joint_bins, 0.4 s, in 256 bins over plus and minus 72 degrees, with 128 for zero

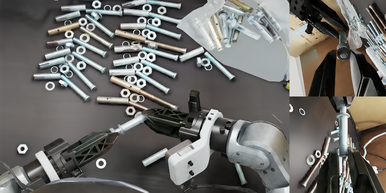R joints -31 -20 4 19 -35 -57 48, 270 -9 90, 24 91 -35, 52 18 83, 10. L joints -1 51 -24 -23 90 -13 12, 233 48 99, 62 -76 -17, 31 43 -85, 16. Camera 85 -19 759, 31 3 -95, 9 -100 0

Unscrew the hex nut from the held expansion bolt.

128 128 128 128 128 128 128 0 129 126 130 135 56 113 110 0
